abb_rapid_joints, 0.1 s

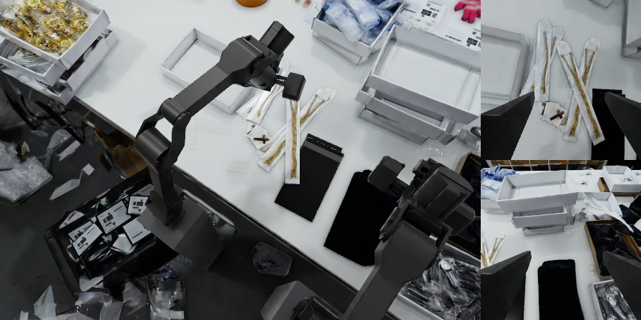R joints -1 69 75 -44 0 0, 353 -234 294, 79 -1 -62, -1 -100 0, 86. L joints -7 101 96 -60 0 -21, 415 175 190, 41 -6 -91, 21 -97 16, 86. Camera -37 -82 1001, 27 23 -93, 60 -80 -3
T_ROB_R: MoveAbsJ [-0.6,69.2,75.0,-44.0,-0.4,0.2], vmax, fine, tool0;
T_ROB_R: g_MoveTo 86.0;
T_ROB_L: MoveAbsJ [-7.4,100.9,95.8,-60.2,0.1,-21.4], vmax, fine, tool0;
T_ROB_L: g_MoveTo 86.0;

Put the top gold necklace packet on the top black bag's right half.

T_ROB_L: MoveAbsJ [-10.2,114.8,106.6,-67.2,0.7,-31.7], vmax, fine, tool0;
